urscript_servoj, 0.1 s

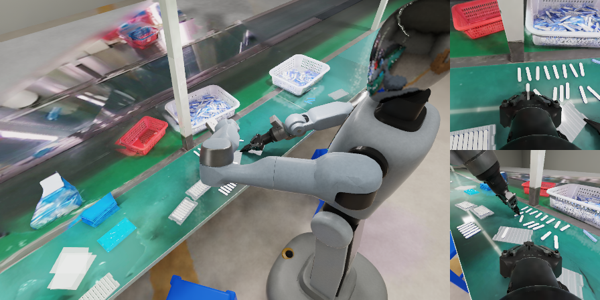R joints -36 41 -26 101 51 -21 7, 524 -86 11, 64 50 -58, 61 -79 0, 0. L joints -24 -67 83 -78 -131 21 -43, 626 44 10, 45 -10 -89, -23 -97 0, 8. Camera -13 731 1016, 43 -55 -72, -79 -61 0
servoj([-0.6243, 0.7082, -0.4583, 1.7709, 0.8912, -0.3647, 0.1257]) # right
rq_move(255) # right
servoj([-0.4198, -1.1673, 1.4482, -1.3685, -2.2777, 0.3665, -0.7426]) # left
rq_move(236) # left

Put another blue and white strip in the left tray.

servoj([-0.4321, -1.1687, 1.4364, -1.3881, -2.3082, 0.3583, -0.7809]) # left
rq_move(255) # left
